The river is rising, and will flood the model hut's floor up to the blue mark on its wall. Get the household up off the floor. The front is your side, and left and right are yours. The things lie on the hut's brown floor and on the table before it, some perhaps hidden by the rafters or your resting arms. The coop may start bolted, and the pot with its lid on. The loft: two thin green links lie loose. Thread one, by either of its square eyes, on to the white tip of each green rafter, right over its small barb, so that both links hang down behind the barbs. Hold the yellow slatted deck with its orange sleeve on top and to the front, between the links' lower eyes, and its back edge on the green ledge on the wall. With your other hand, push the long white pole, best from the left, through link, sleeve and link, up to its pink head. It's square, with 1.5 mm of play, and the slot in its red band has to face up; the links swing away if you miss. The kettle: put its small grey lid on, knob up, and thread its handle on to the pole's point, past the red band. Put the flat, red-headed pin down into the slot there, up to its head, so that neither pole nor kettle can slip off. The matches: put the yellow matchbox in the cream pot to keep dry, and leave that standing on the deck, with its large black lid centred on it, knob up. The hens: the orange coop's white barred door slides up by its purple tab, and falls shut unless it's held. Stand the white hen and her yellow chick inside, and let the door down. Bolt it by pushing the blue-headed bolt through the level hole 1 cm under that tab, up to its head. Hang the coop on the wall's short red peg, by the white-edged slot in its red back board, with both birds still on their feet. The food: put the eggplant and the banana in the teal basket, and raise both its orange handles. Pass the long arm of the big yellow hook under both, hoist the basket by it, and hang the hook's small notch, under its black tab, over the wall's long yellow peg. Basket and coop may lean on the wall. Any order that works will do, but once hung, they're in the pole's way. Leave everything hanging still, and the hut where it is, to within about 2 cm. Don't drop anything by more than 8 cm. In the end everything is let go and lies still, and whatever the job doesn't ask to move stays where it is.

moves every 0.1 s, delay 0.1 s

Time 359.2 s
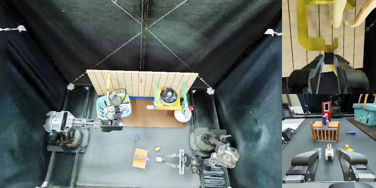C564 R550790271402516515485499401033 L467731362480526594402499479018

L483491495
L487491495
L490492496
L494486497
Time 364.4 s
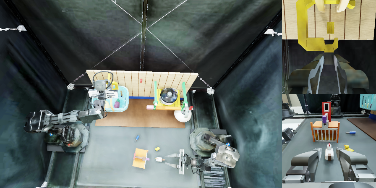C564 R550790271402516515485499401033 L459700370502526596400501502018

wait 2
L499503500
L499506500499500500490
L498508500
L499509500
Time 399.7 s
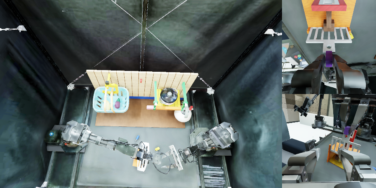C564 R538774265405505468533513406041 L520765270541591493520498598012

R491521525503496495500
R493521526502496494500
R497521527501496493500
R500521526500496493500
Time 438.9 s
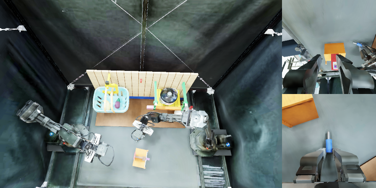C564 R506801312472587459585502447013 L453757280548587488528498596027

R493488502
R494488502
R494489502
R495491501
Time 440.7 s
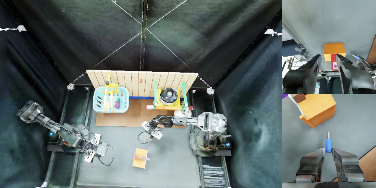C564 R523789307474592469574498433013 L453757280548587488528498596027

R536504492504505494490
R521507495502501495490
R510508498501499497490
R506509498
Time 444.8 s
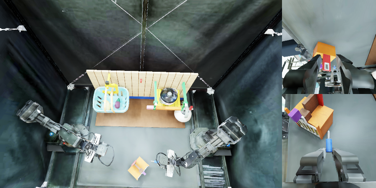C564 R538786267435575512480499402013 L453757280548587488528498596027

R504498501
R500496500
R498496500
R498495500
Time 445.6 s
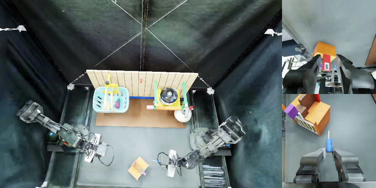C564 R540786267437576515477500403013 L453757280548587488528498596027

hold
R499500494500503500490
R498500489500505500490
R496499483500507500490
R495499480500508500490
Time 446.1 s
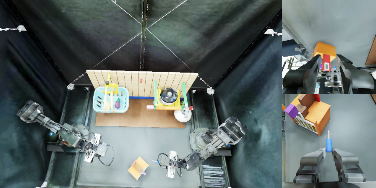C564 R540786265438576517474500403013 L453757280548587488528498596027

R495500481500508500490
R495499482499507500490
R495499483499508500490
R494500482500508501490
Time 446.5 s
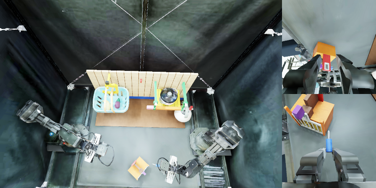C564 R539786260440576522466501406013 L453757280548587488528498596027

R494500480500508501490
R494499481500508500490
R494499481499509500490
R494499484499507500490
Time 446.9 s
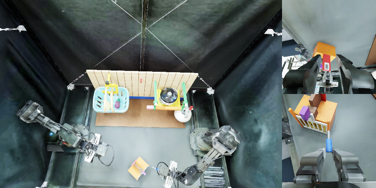C564 R538786254442576528457501410013 L453757280548587488528498596027

R494499484499507501490
R492499484499508501490
R491499483500508500490
R490499482500508500490
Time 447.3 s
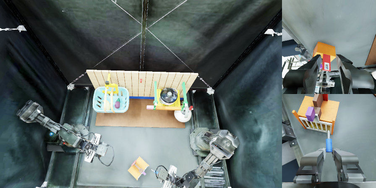C564 R536786249444576533450501414013 L453757280548587488528498596027

R491499484499508501490
R492498485499507501490
R493499486499506501490
R492498487499506501490
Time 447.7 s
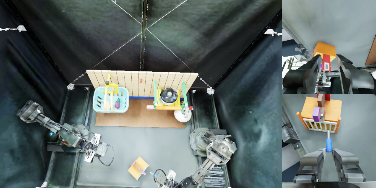C564 R533787245448576538443501418013 L453757280548587488528498596027

R493498487499506501490
R493498487499506500490
R494498488499505500490
R495498489499504501490
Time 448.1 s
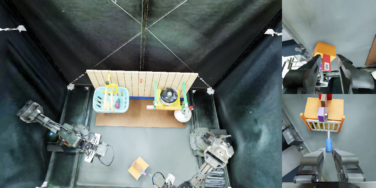C564 R531787241450576541437501422013 L453757280548587488528498596027

R495498491499503501490
R494498493499503501490
R493497495499503501490
R493498497499503501490
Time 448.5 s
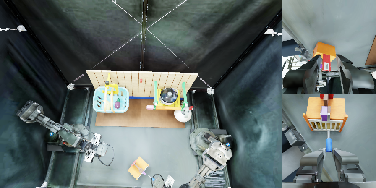C564 R530787239452576543435501424013 L453757280548587488528498596027

R492497498499503501490
R492498498499503501490
R491497499499503501490
R491497501499503501490
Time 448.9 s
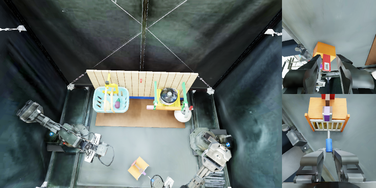C564 R529787238452576543434501425013 L453757280548587488528498596027

R491497503
R491497504
R490498505
R491497505
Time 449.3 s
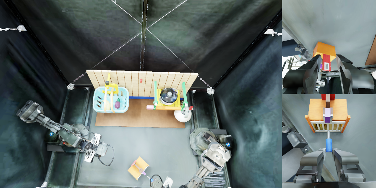C564 R528787238453576544433501426013 L453757280548587488528498596027

R490498505
R492497504
R493497502
R494497502
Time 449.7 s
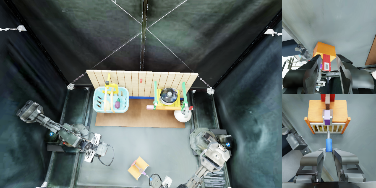C564 R527787239453576544432501426013 L453757280548587488528498596027

R494497502
R494497501
R494497501
R495497501
R497498501
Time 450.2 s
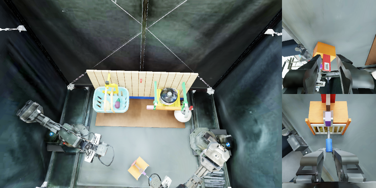C564 R526787240453576544432500427013 L453757280548587488528498596027

hold
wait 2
R497500502
R496500504
R495500504
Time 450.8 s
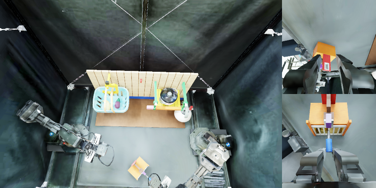C564 R525786240453576544432500427013 L453757280548587488528498596027

R495500504
R496501503
R495500503
R496501503
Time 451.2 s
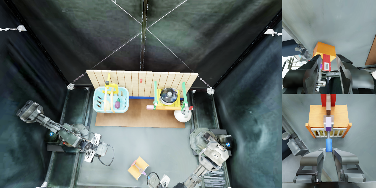C564 R524786241453576544432500427013 L453757280548587488528498596027

R496500504
R496500503
R497500503
R496500503
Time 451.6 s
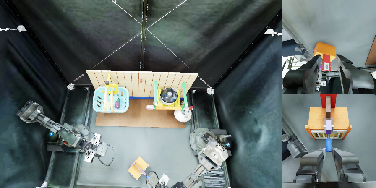C564 R522786243453576544432500427013 L453757280548587488528498596027

R496500502
R496500503
R496500502
R496500502
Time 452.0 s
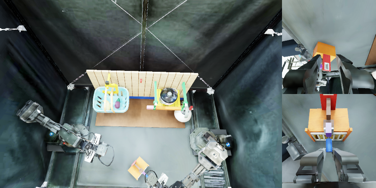C564 R521786244453576544432500427013 L453757280548587488528498596027

R496500503
R496500504
R496500504
R498500502
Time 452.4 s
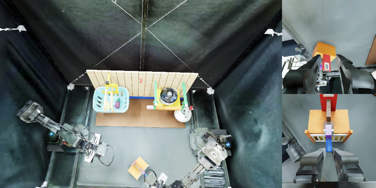C564 R520786245453576544432500427013 L453757280548587488528498596027

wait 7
R498500502
R497500503
R496500504
R497500503
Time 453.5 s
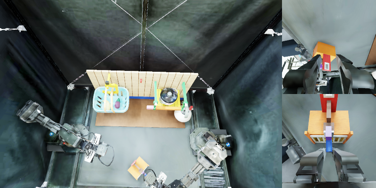C564 R519786245453576544432500427013 L453757280548587488528498596027

R497500503
R497500503
R496500503
R497500502
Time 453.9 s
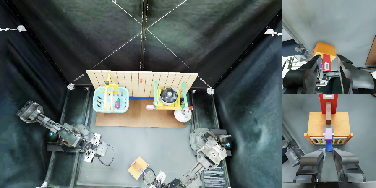C564 R518786246453576544432500427013 L453757280548587488528498596027

R497499502
R496499502
R496499502
R496499502500501500490
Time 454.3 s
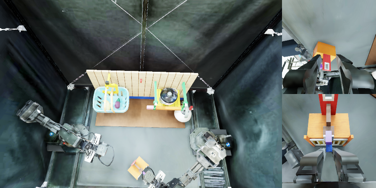C564 R517786247453576544432500427013 L453757280548587488528498596027

R498500501
R499500500
hold
hold
R499499499500501500526
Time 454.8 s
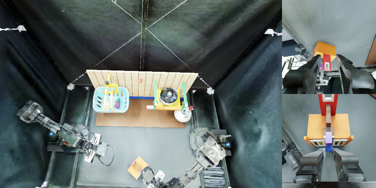C564 R517786248453576544432500427013 L453757280548587488528498596027

R499499500500501500526
R500500500500500500519
hold
hold
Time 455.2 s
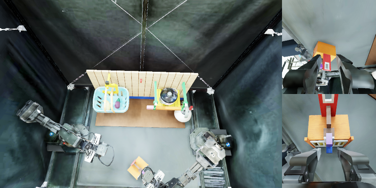C564 R516786248453576545431500427037 L453757280548587488528498596027

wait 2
R506499497
R509498494
R512497491500499500500
R511496491
R512492490
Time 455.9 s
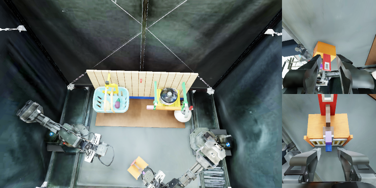C564 R517786247453576545431501427037 L453757280548587488528498596027

R513488490
R514484489
R511487490
R510485489
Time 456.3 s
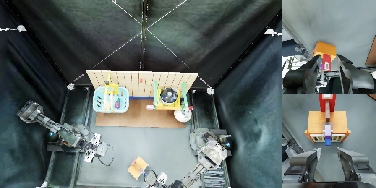C564 R520785245454576546432502427037 L453757280548587488528498596027

R509482489
R510480488
R508481488498498502500
R505485490498498502500
